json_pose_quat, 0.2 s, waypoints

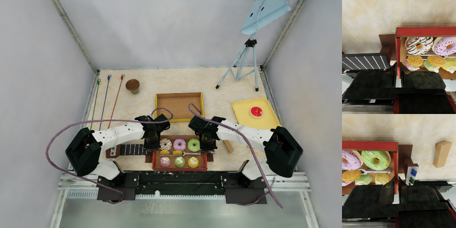R 133 -131 63, 12 -2 -99, -2 -100 1, 9. L 138 129 62, 10 -1 -100, -2 -100 1, 9. Camera -162 0 960, 50 4 -87, 1 -100 -4
{"right": {"position": [0.133, -0.131, 0.063], "rotation": [0.007, 0.998, -0.011, 0.058], "gripper": 0.009}, "left": {"position": [0.138, 0.129, 0.062], "rotation": [0.005, 0.999, -0.009, 0.048], "gripper": 0.009}}

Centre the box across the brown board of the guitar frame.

{"right": {"position": [0.146, -0.128, 0.069], "rotation": [-0.003, 0.999, 0.007, 0.054], "gripper": 0.000}, "left": {"position": [0.148, 0.128, 0.065], "rotation": [-0.001, 0.999, 0.006, 0.047], "gripper": 0.000}}
